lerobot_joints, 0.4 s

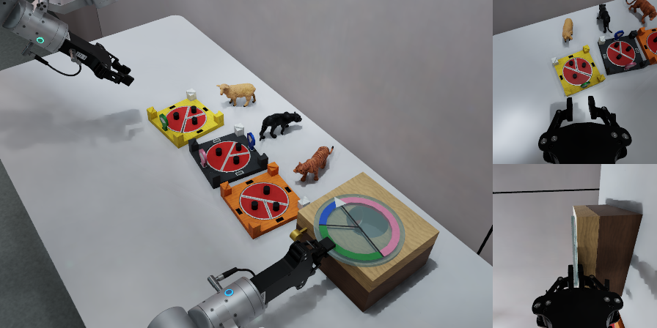R joints -3 9 -9 -91 99 -8 3, 558 -227 93, 100 2 -1, -1 0 -100, 7. L joints -26 76 35 -117 -94 40 27, 479 282 152, 68 -19 -71, -27 -96 0, 25. Camera 203 -529 717, 41 58 -70, 82 -57 0
{"right_j1.pos": -2.8, "right_j2.pos": 8.9, "right_j3.pos": -8.8, "right_j4.pos": -91.4, "right_j5.pos": 99.4, "right_j6.pos": -7.6, "right_j7.pos": 3.4, "right_grip.pos": 9, "left_j1.pos": -26.2, "left_j2.pos": 76.2, "left_j3.pos": 34.8, "left_j4.pos": -117.0, "left_j5.pos": -94.2, "left_j6.pos": 40.5, "left_j7.pos": 27.0, "left_grip.pos": 36}

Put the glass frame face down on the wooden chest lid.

{"right_j1.pos": -2.5, "right_j2.pos": 9.2, "right_j3.pos": -8.9, "right_j4.pos": -91.0, "right_j5.pos": 99.7, "right_j6.pos": -7.1, "right_j7.pos": 3.6, "right_grip.pos": 30, "left_j1.pos": -26.2, "left_j2.pos": 76.2, "left_j3.pos": 34.8, "left_j4.pos": -117.0, "left_j5.pos": -94.2, "left_j6.pos": 40.5, "left_j7.pos": 27.0, "left_grip.pos": 37}
